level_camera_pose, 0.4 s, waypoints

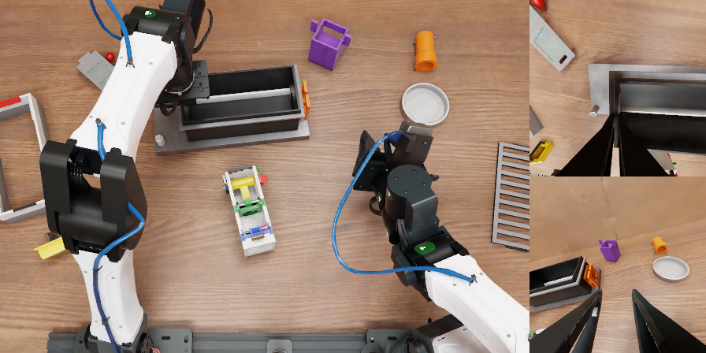R 197 751 313, -9 38 92, 97 26 -1, 40. L -142 783 402, -7 99 11, 99 6 13, 6. Camera 895, 1 95 31, 100 -1 0
R549688328491538592597526499040 L464696350493599511599506513006

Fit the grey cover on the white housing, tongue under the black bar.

R549688328491538592597525499039 L465696348497600508599501517030
